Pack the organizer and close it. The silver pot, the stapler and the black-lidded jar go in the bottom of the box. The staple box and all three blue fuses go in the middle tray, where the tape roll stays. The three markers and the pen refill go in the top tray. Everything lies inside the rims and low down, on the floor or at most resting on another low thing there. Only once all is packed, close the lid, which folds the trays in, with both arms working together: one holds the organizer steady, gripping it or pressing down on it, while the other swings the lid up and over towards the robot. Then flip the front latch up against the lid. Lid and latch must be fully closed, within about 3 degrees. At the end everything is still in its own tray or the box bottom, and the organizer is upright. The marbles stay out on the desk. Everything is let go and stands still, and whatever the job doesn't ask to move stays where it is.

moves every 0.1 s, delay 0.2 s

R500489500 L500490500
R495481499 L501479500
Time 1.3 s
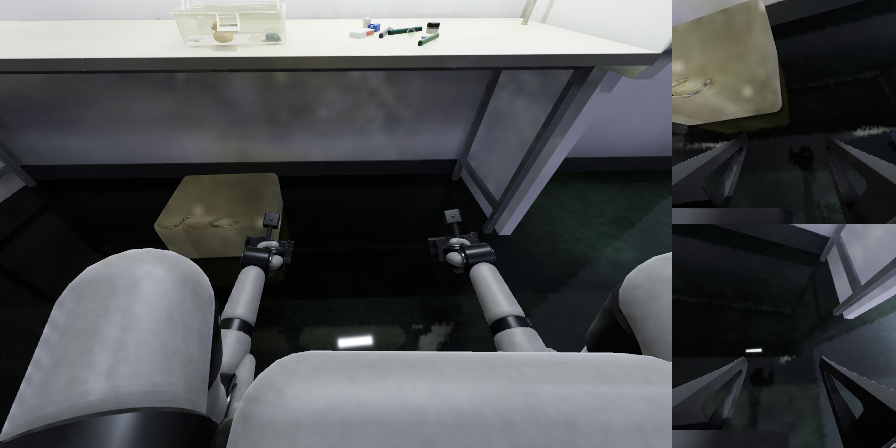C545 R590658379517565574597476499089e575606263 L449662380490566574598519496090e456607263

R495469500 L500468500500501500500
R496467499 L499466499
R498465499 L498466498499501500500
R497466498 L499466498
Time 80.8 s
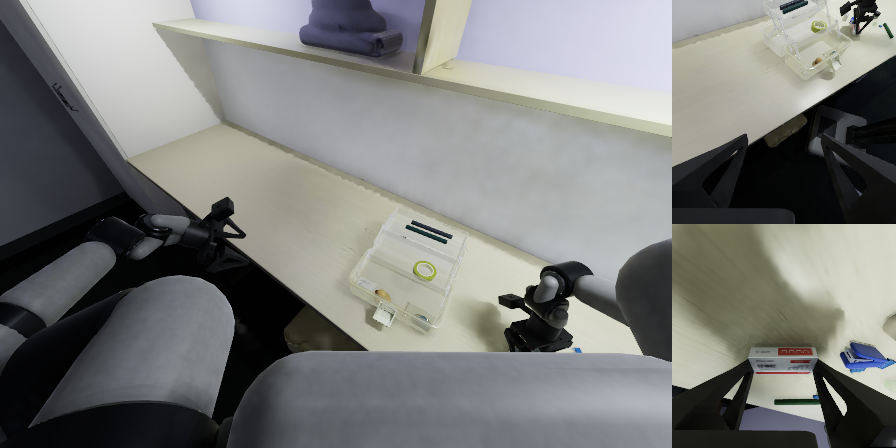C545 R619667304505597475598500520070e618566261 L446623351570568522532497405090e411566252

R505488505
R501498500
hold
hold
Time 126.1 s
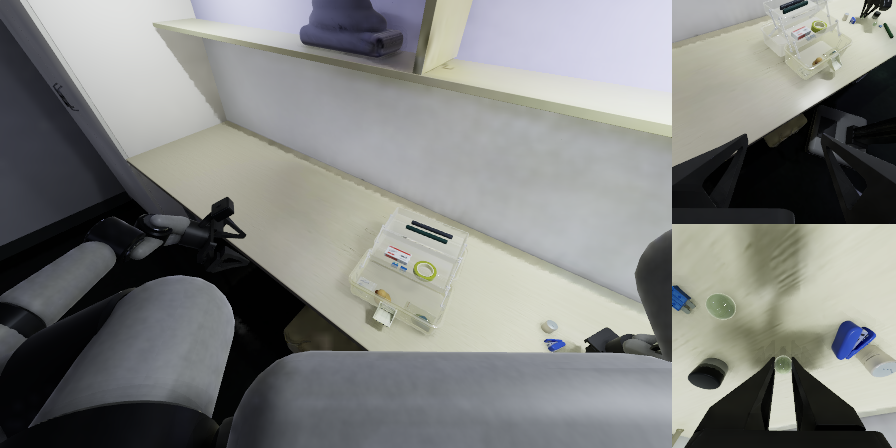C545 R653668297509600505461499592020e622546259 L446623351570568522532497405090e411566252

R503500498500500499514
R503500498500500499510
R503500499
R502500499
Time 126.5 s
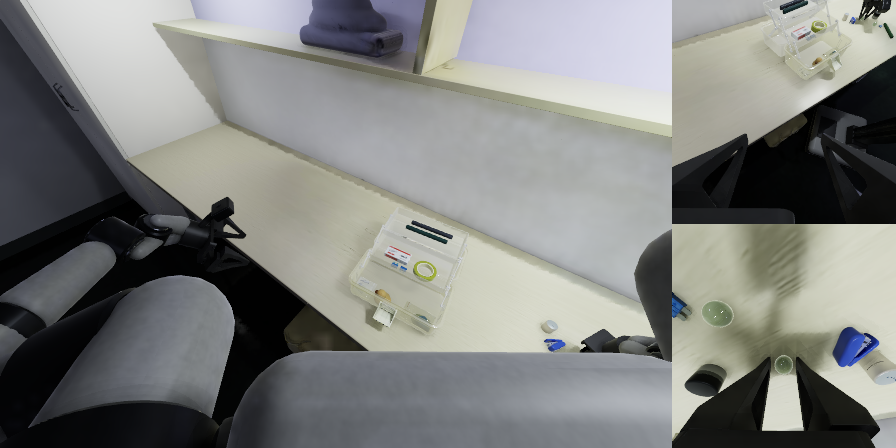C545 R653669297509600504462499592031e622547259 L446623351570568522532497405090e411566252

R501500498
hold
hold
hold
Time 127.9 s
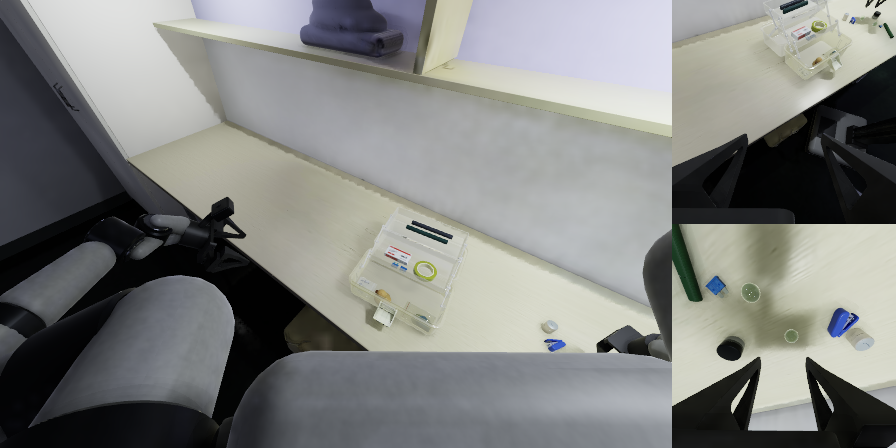C545 R656656293515598510456498590055e623533255 L446623351570568522532497405090e411566252

R509498472506491491500
R505499480504494494500
R504502487503495495500
R504506492503495496500
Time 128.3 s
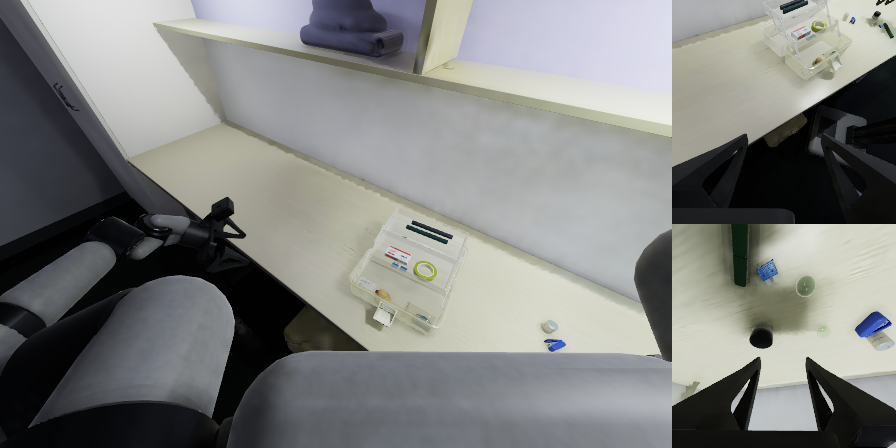C545 R661655281528594520444499583055e622530252 L446623351570568522532497405090e411566252

R504507491502496496500
R503506490500498497500
R501507496
R502507502
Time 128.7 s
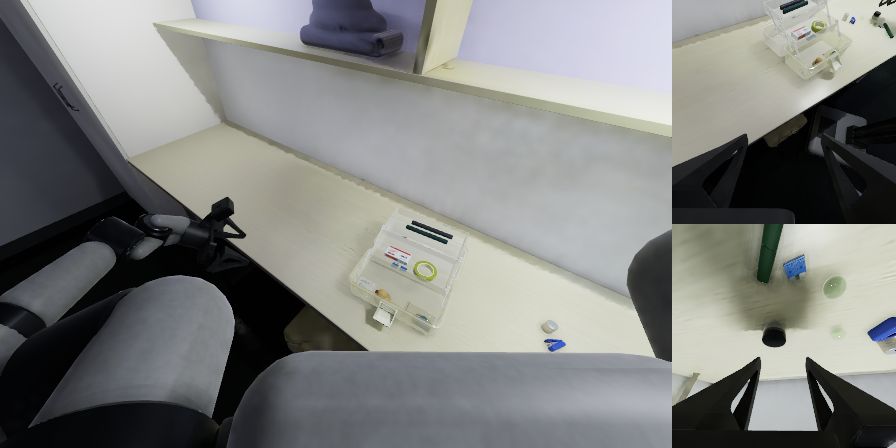C545 R664656277534591525439501580055e622532251 L446623351570568522532497405090e411566252

R501507501
R500507504
R501507505
R501506504
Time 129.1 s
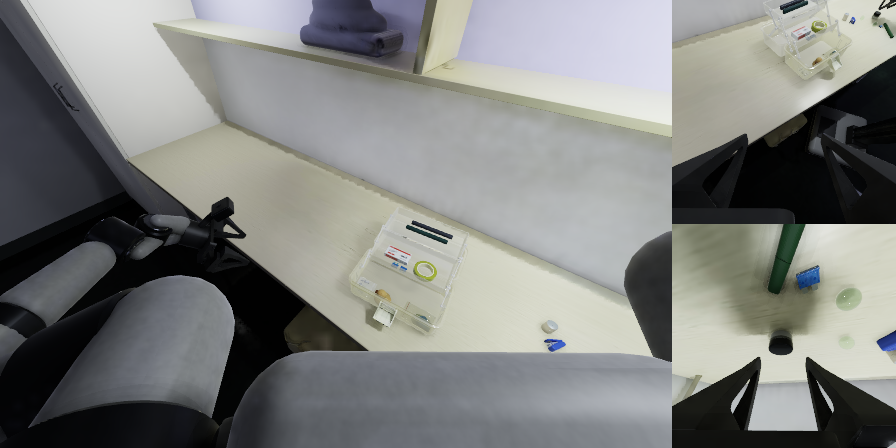C545 R665659276534591525439501579055e623534252 L446623351570568522532497405090e411566252

R499504501
hold
hold
hold
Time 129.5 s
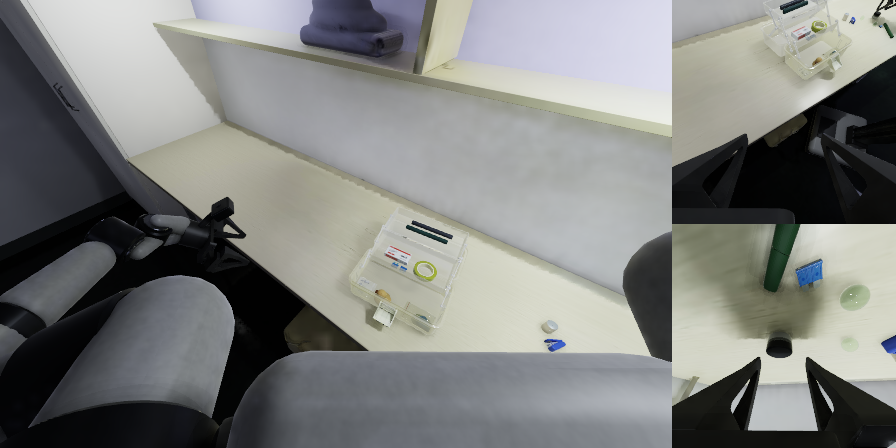C545 R666661277534591525439501579055e623537252 L446623351570568522532497405090e411566252

R502507500501500501507
R505514498501500501507
R504517497
R500515499
R500509503
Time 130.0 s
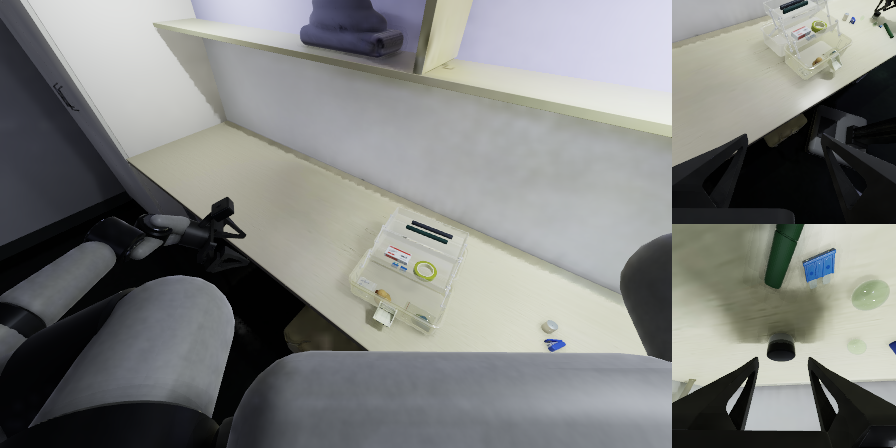C545 R668665277534591526439500579060e623540253 L446623351570568522532497405090e411566252

R501505502
R501502500500500500466
R499501499499500500466
R499500500500500500479
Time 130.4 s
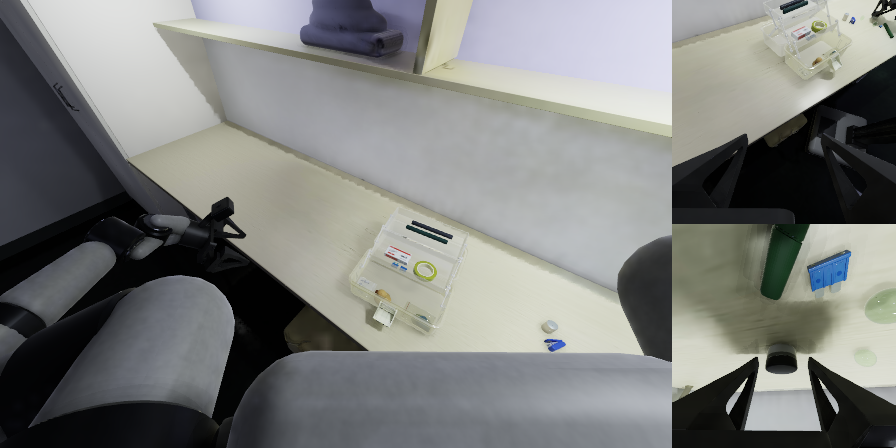C545 R668667277534591526439500579054e623544253 L446623351570568522532497405090e411566252

R499500501500500500492
R499500501500500500492
R500500501500500500492
R499495500
R499490499
R497478498
R498468496
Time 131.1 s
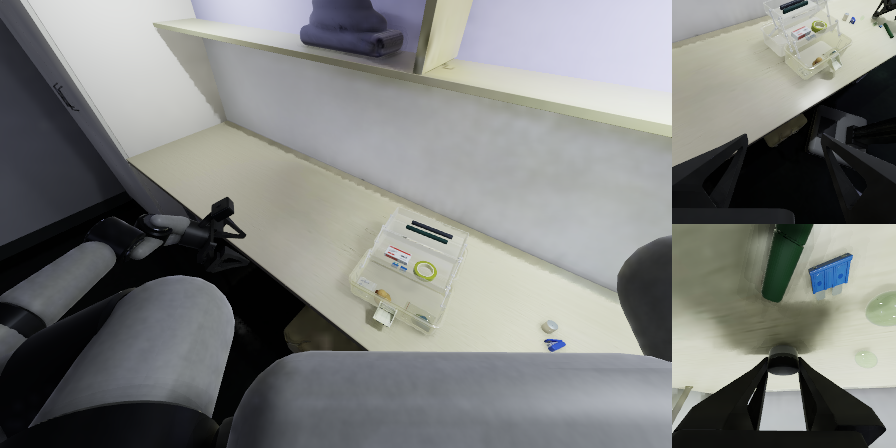C545 R667667277533591526439500579035e623543253 L446623351570568522532497405090e411566252

R502475498
R505488501
R502497500
hold
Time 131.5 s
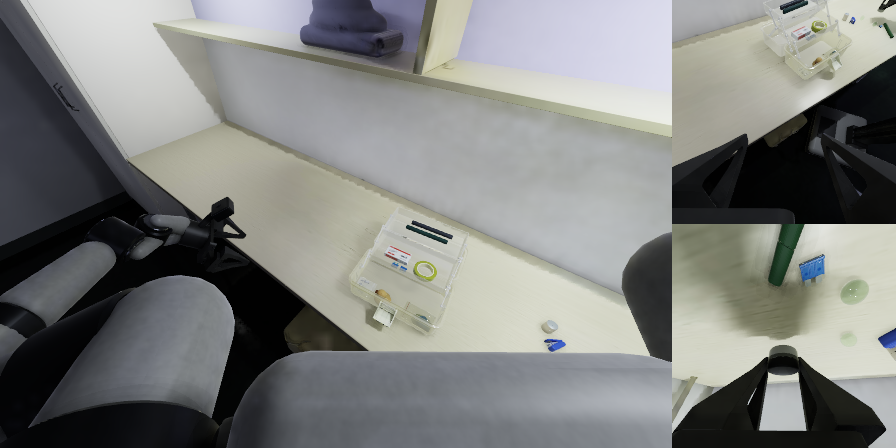C545 R667658277533591526438499579035e623535252 L446623351570568522532497405090e411566252

hold
R491489503500500500490
R483478508500498500490
R480472513
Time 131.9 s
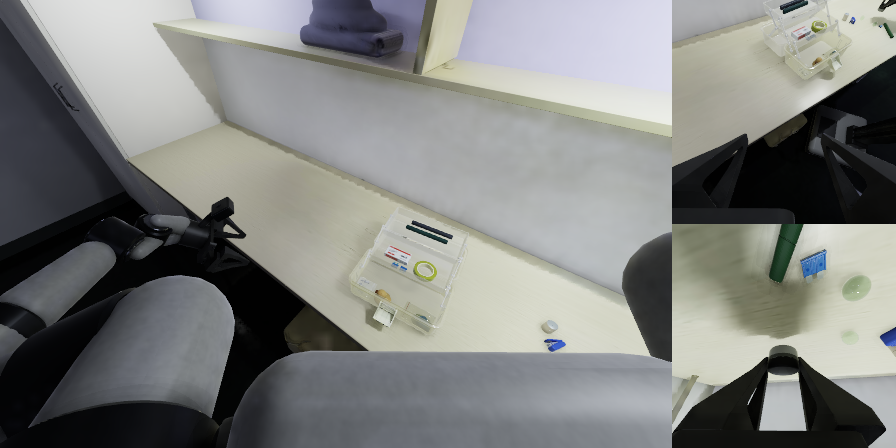C545 R666658277533591526439499579035e622534252 L446623351570568522532497405090e411566252

R485469515501498498490
R480474514500497499490
R477478514500497499490
R475482515
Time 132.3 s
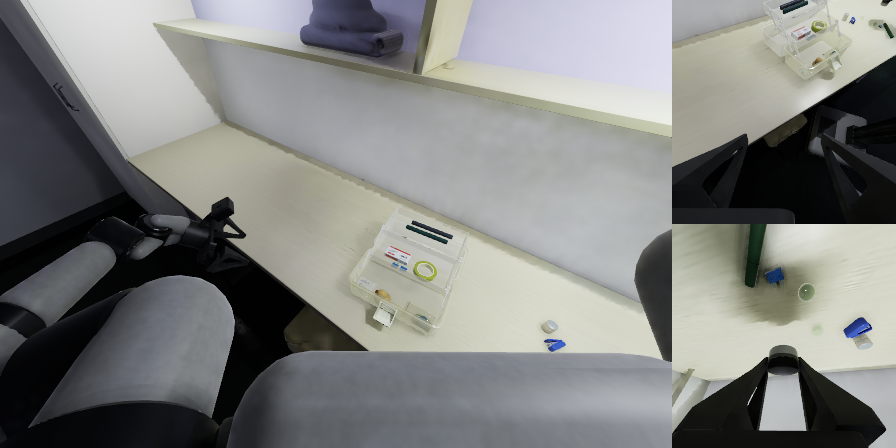C545 R657649281531591527437499577035e621524249 L446623351570568522532497405090e411566252

R473484515500497499490
R472488515500497500490
R472491516501497500490
R471495516
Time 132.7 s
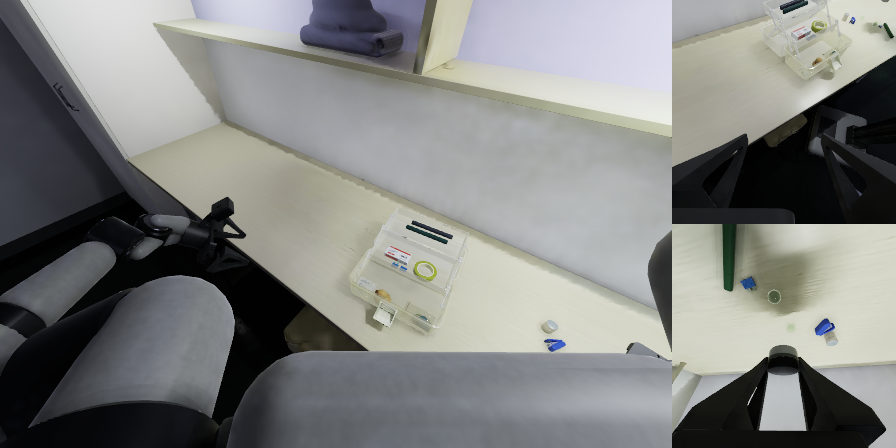C545 R645643287531591527434500575035e619518247 L446623351570568522532497405090e411566252

R469497515500497499490
R469498516500497500490
R467500517500497500490
R467500518501497500490
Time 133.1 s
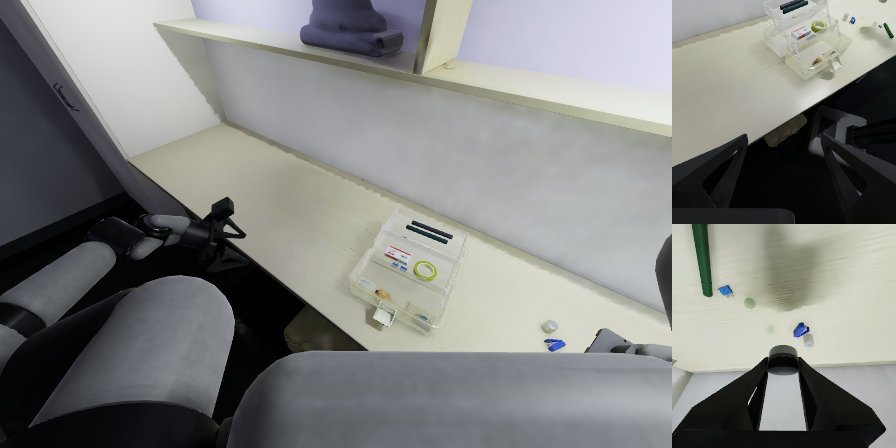C545 R634642293531591528432500573035e619516246 L446623351570568522532497405090e411566252

R466500517501497501490
R467500516500497500490
R467499517500497500490
R466499518501497501490
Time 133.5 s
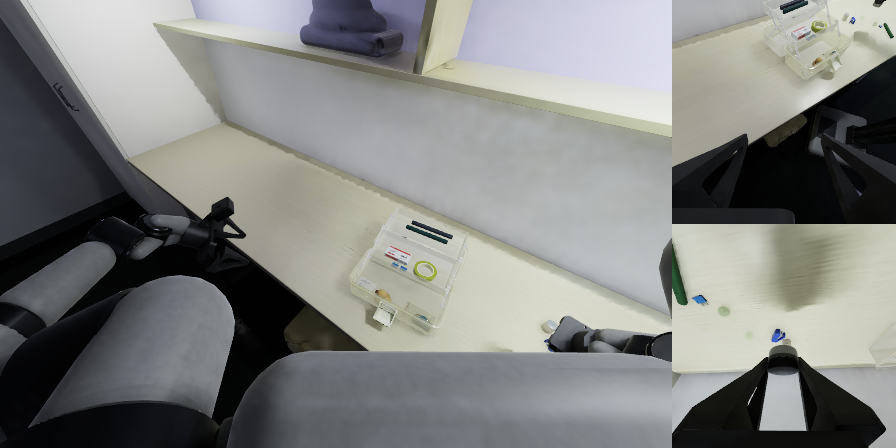C545 R621642299530591529429500571035e620519247 L446623351570568522532497405090e411566252

R467499518501497500490
R467499518501497500490
R465499519501496501490
R466499518501497500490
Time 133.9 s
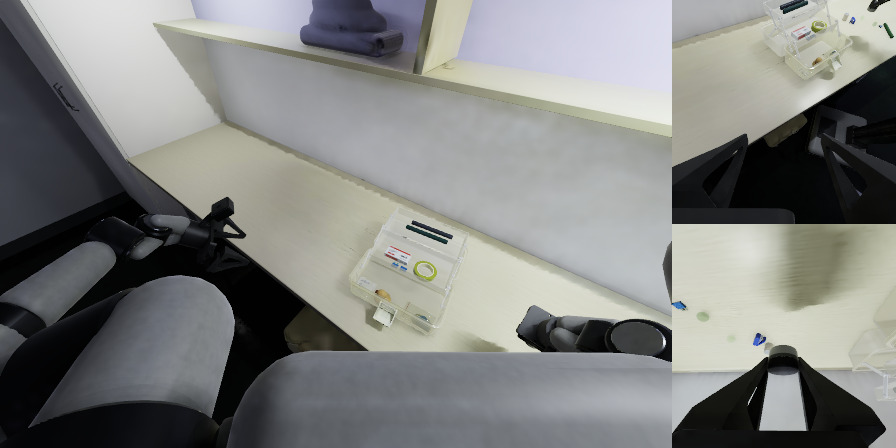C545 R608642305529591530427501569035e621524250 L446623351570568522532497405090e411566252

R466499518501497500490
R465498520501497501490
R466498520502497500490
R466497520502497500490
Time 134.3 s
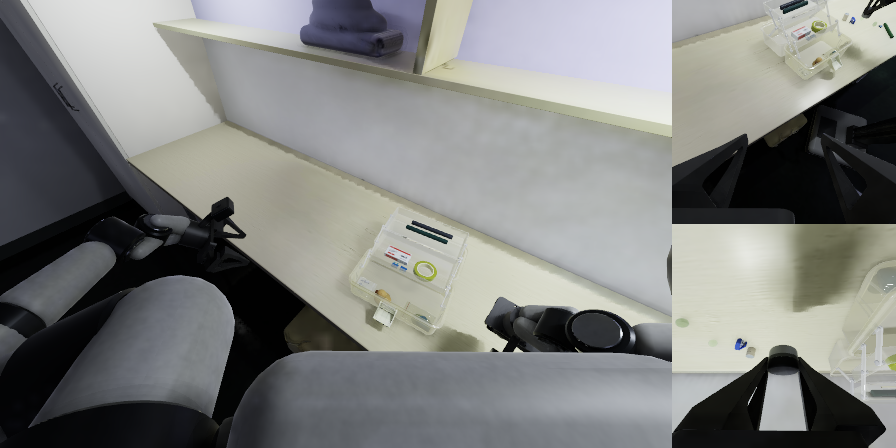C545 R594643311528591530425501566035e621532254 L446623351570568522532497405090e411566252

R464498519501497501490
R465498520501496501490
R465498520502496500490e493517520
R467499519501497500490e491516522
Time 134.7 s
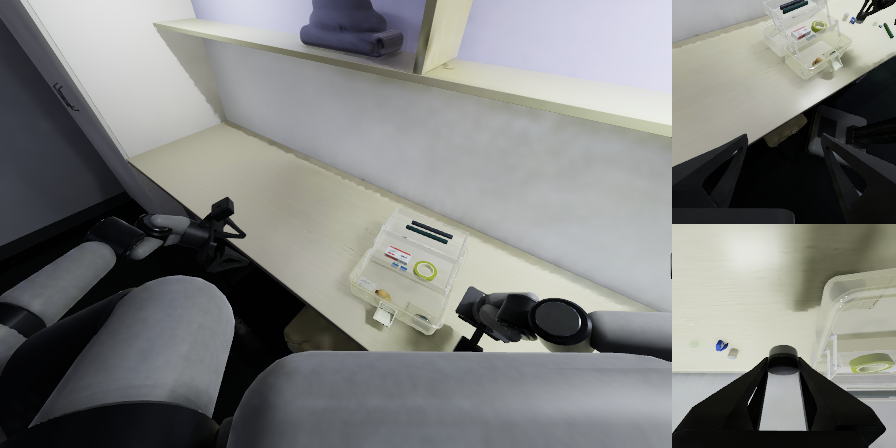C545 R582643317527591531423501564035e621539258 L446623351570568522532497405090e411566252

R469498520501497499490
R469498520501497500490
R468499519501497500490
R469499520502497499490
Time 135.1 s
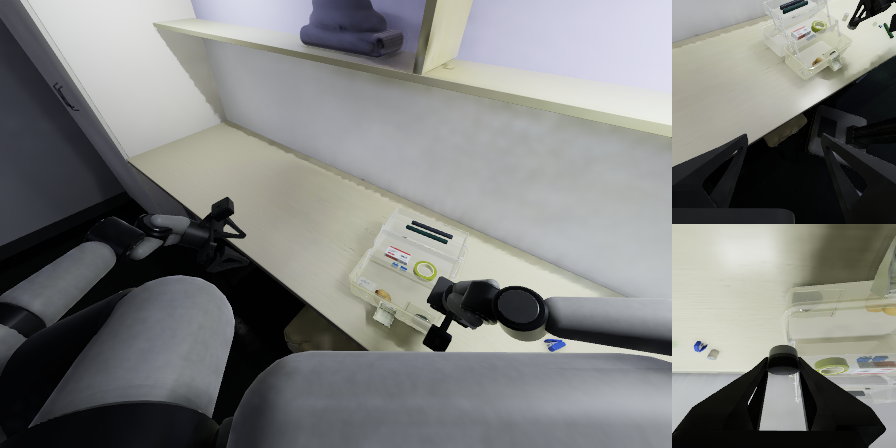C545 R569643324525591533420500560035e618546266 L446623351570568522532497405090e411566252

R468500519501497499490
R468499519501497500490
R468499519
R468499518501497500490
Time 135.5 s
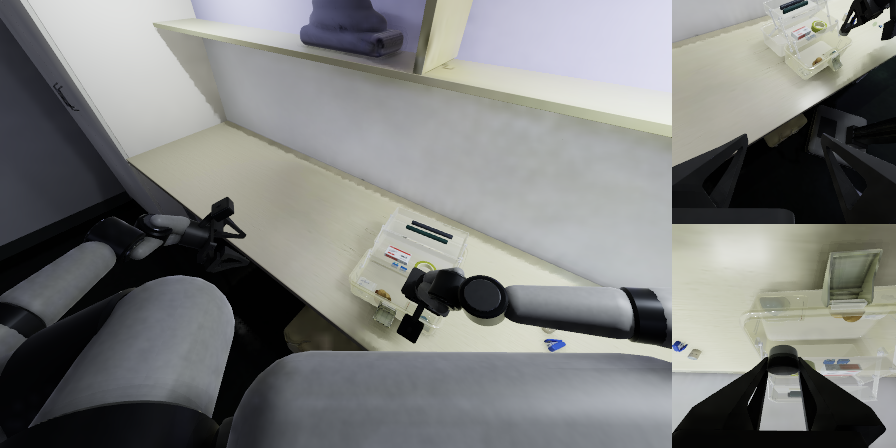C545 R556643330524591534418500558035e613555273 L446623351570568522532497405090e411566252

R468500519501497499490
R468500519501497499490
R468499519501497500490
R475506519
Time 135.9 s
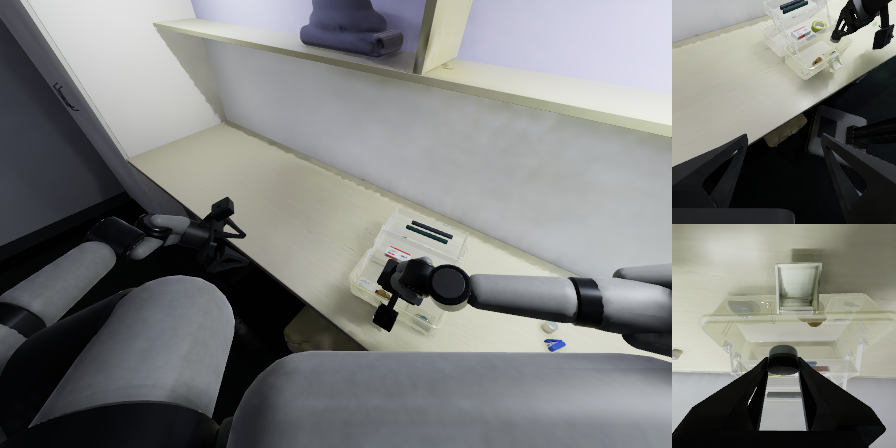C545 R542644338524591535416501555035e605563281 L446623351570568522532497405090e411566252

R485515519501498499490
R497521516e486508508
R502524511e490506505
R505523511
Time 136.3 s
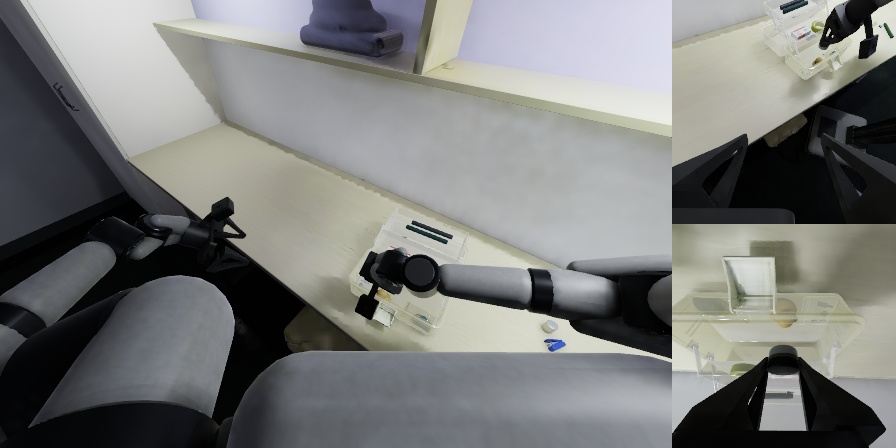C545 R536648345524590537415501553035e598568286 L446623351570568522532497405090e411566252

R505524510
R504524508
R504519509
R502514508
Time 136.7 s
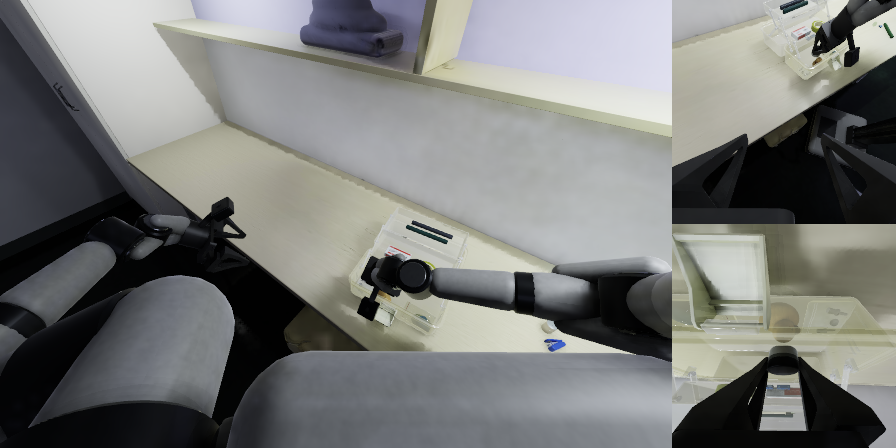C545 R538657348524590537415501553035e595571286 L446623351570568522532497405090e411566252

R501512506
R502510505
R502508505
R502508505
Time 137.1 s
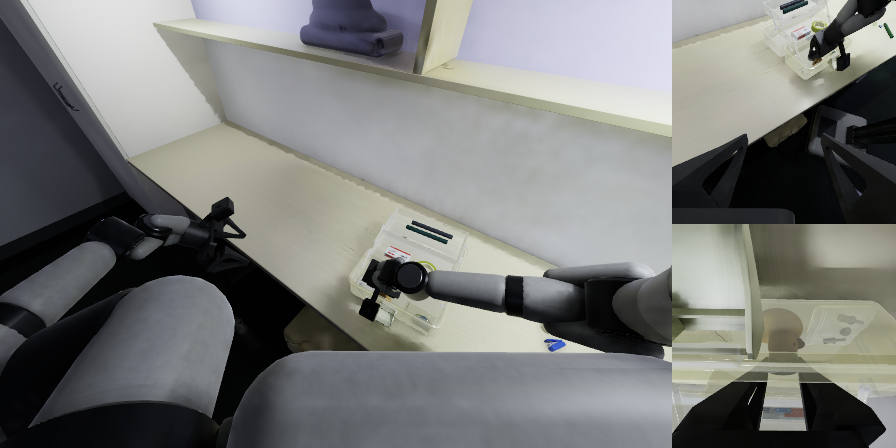C545 R539662350524590536415501553035e593574287 L446623351570568522532497405090e411566252

R502507505
R501506504
R501506505
R501505504
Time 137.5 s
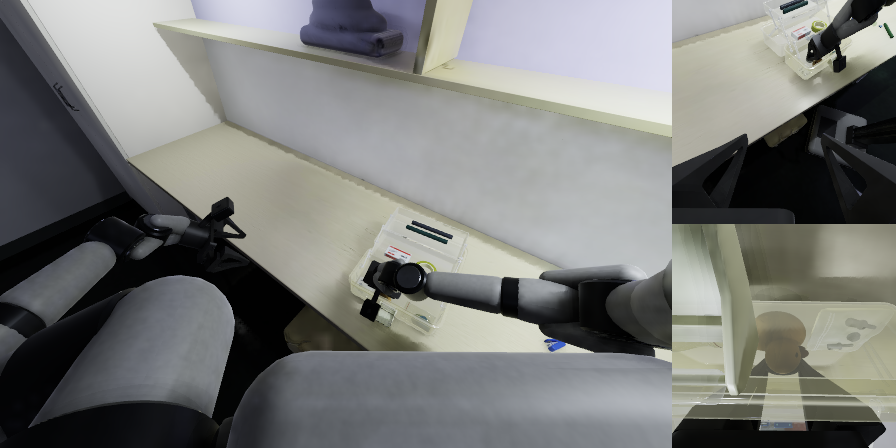C545 R540665352524590536415501553035e592575287 L446623351570568522532497405090e411566252

R501502503501500501514
R500501502501500501510
R501500502501500500507
hold
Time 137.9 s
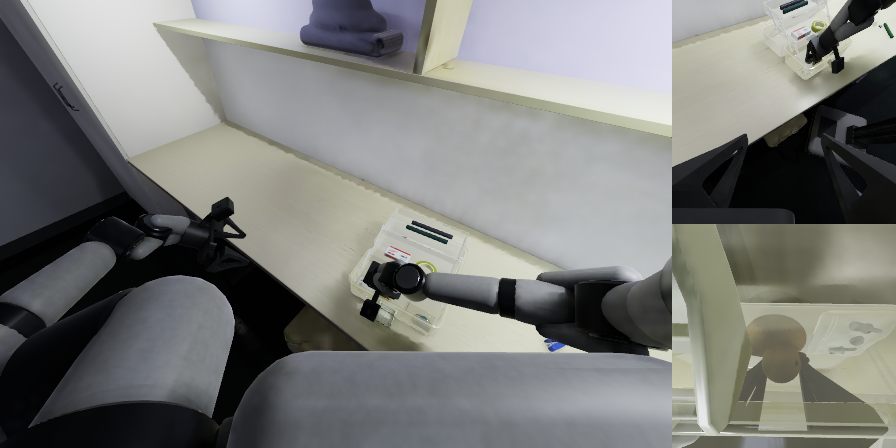C545 R540667352524590536415501553041e591576287 L446623351570568522532497405090e411566252

hold
hold
hold
hold
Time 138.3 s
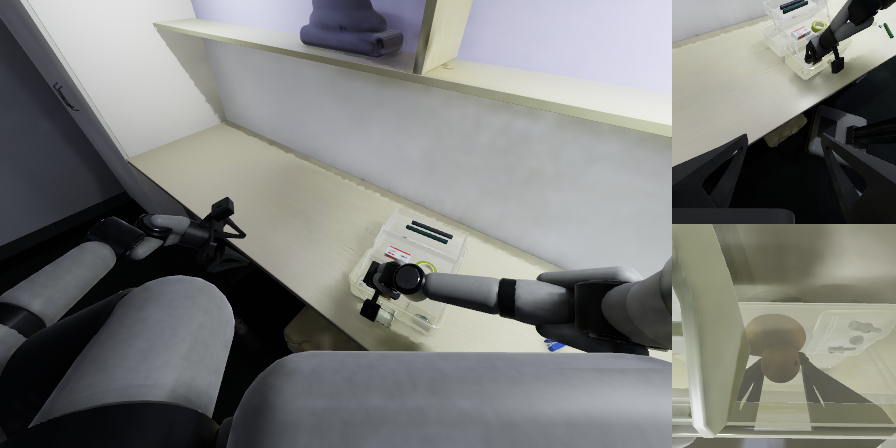C545 R540667352523590537415501553044e591576287 L446623351570568522532497405090e411566252

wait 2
R499495498
R499490495
R494478490
R494470487
R492465486
R494465487
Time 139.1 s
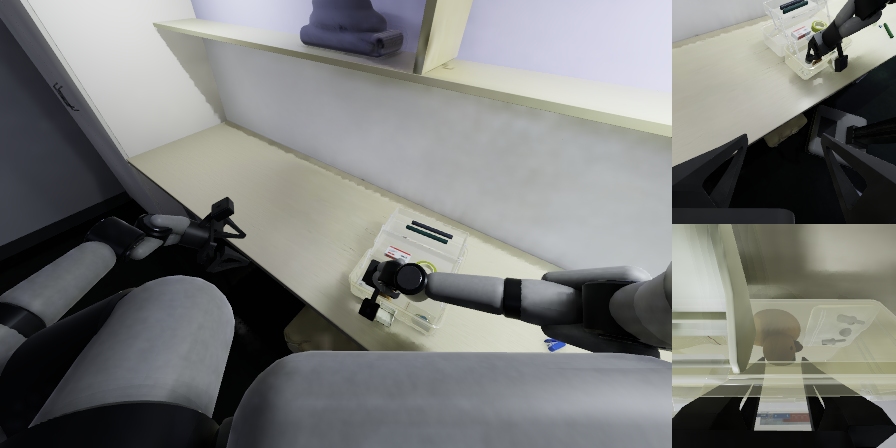C545 R538662350522590538415499553044e593574286 L446623351570568522532497405090e411566252

R495466486
R494466485
R505470486
R517474488
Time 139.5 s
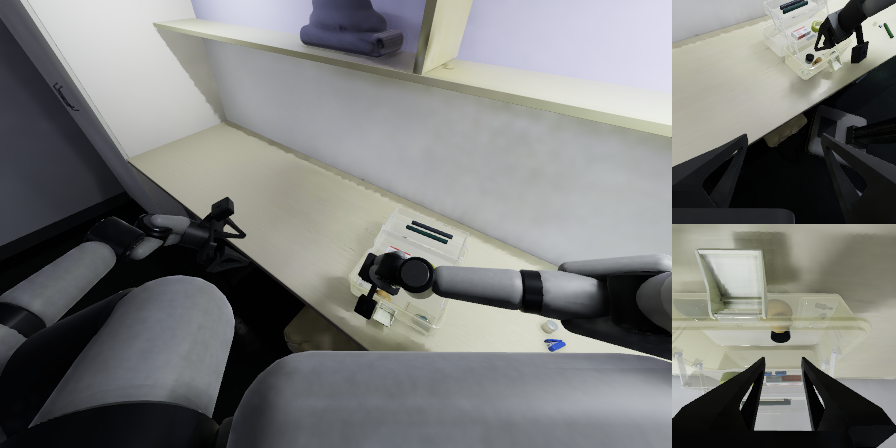C545 R535648346522590538415499553044e598568286 L446623351570568522532497405090e411566252

R533487492
R539495495
R539498497499501499500
R538496497
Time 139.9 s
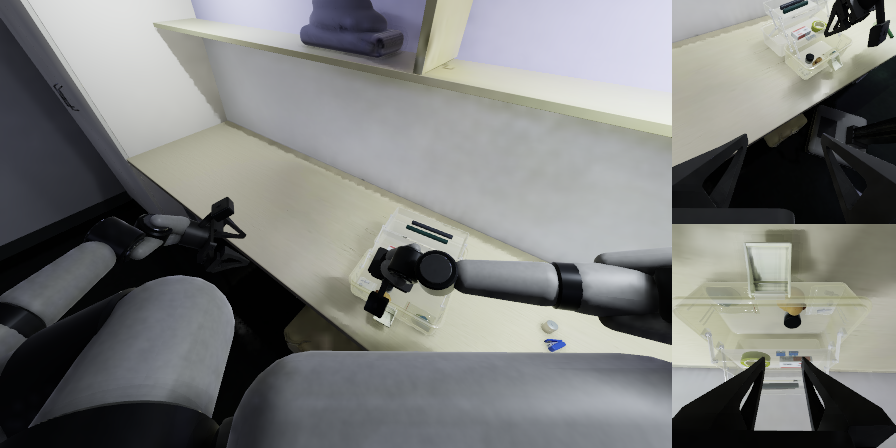C545 R542640342523590538415499553044e604560283 L446623351570568522532497405090e411566252

R536495497500501500507
R536495498500501500507
R536495499500501500505
R536495498
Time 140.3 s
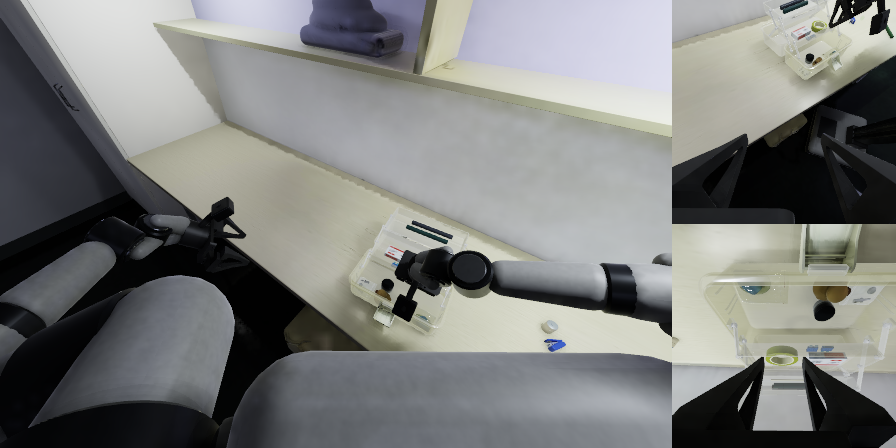C545 R557641341524590537416500554048e611553277 L446623351570568522532497405090e411566252

R536495498
R537495498
R536496498500501500500
R538497497
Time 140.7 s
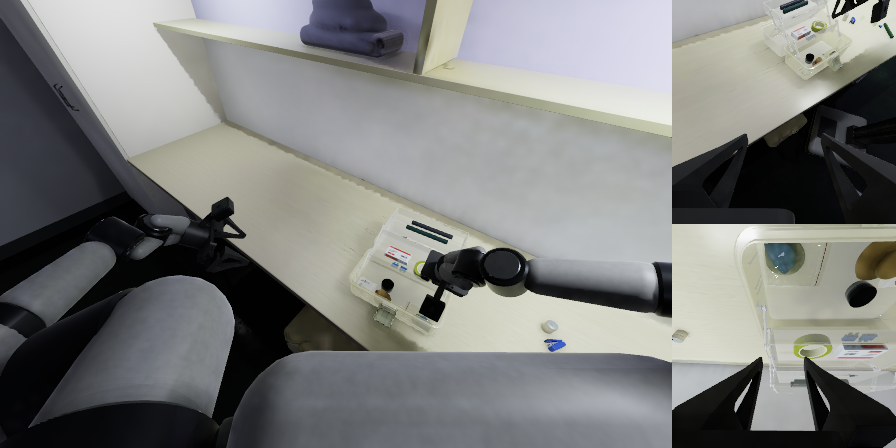C545 R571640340524590537416500554050e616545271 L446623351570568522532497405090e411566252

R539500495500502499500
R540501493
R538503491
R538504489500502499500
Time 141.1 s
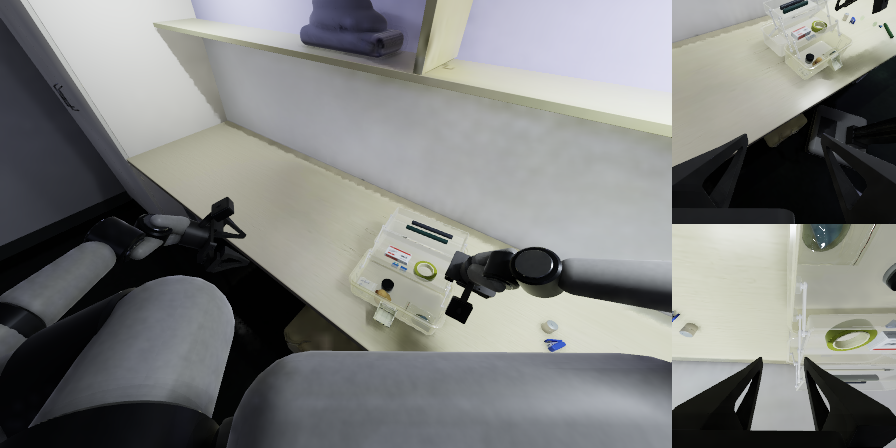C545 R585640339524590537416500555050e618539266 L446623351570568522532497405090e411566252

R537506488
R535508485
R534510482499502500500
R534511482
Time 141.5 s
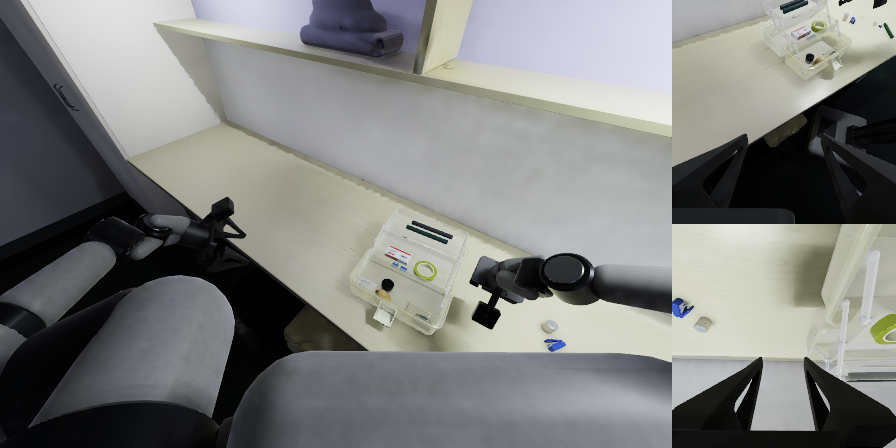C545 R599641336525589538417499556050e620535262 L446623351570568522532497405090e411566252

R534512482499502499500
R533511481
R532511482500502499500
R533511482
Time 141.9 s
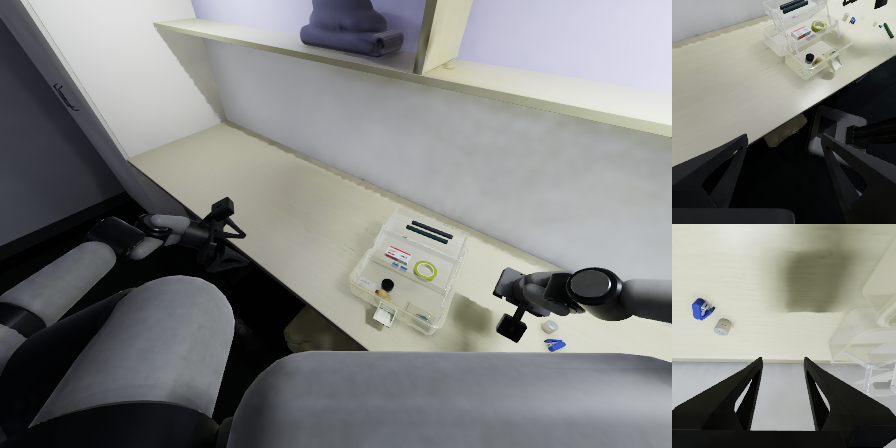C545 R612645331526589538418499558050e621533259 L446623351570568522532497405090e411566252

R533512481
R533511481499502499500
R533511481
R529510483
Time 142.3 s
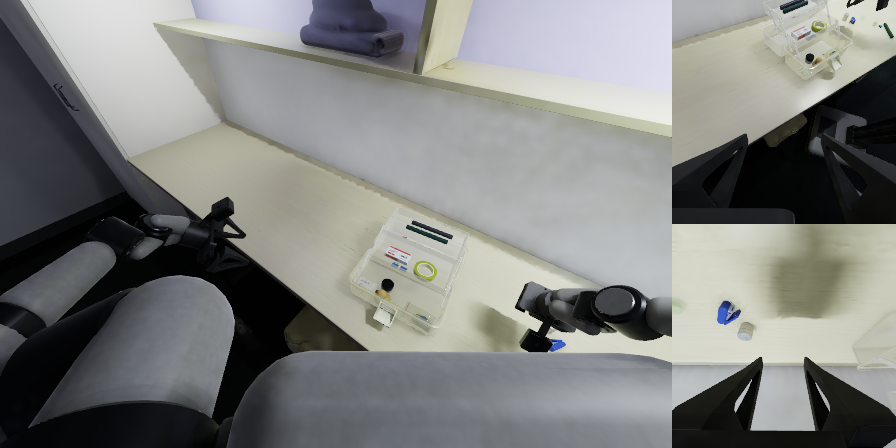C545 R625650324527588538419499559050e621533257 L446623351570568522532497405090e411566252

R520506488
R515507494
R512509497501501500500
R513510496
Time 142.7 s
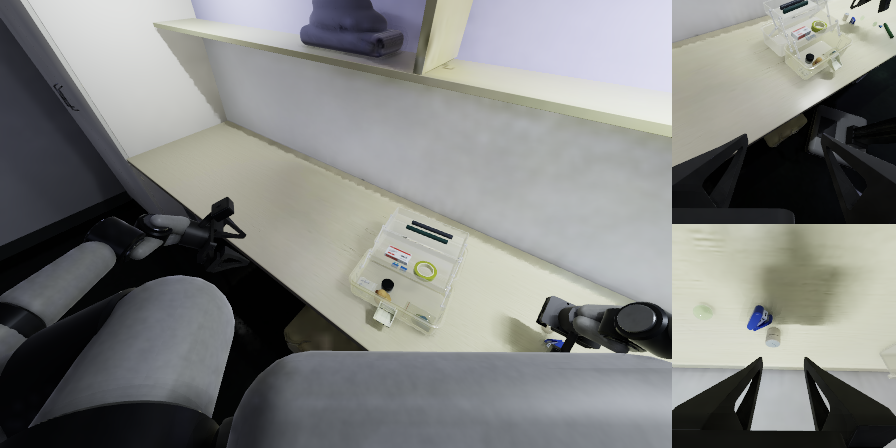C545 R635653318528589537420501560050e621534257 L446623351570568522532497405090e411566252

R506509496
R504507501
R503506503
R500507503
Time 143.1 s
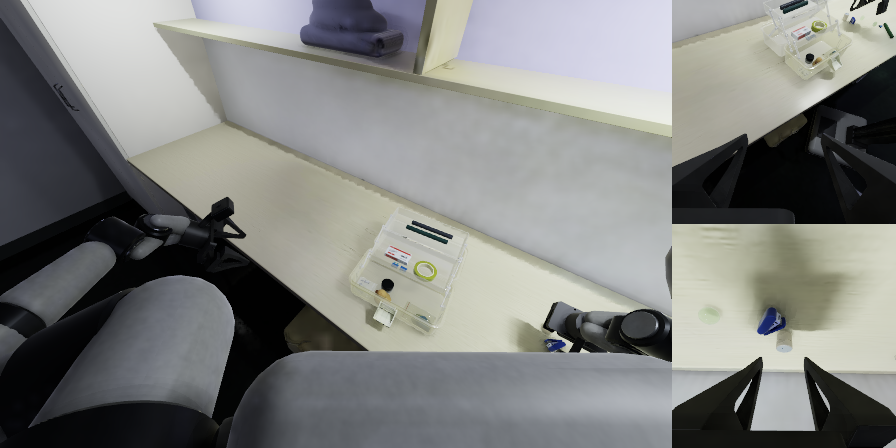C545 R640657317529588537420501561050e621537258 L446623351570568522532497405090e411566252

R500508501
R501508502
R501507502
R499504501
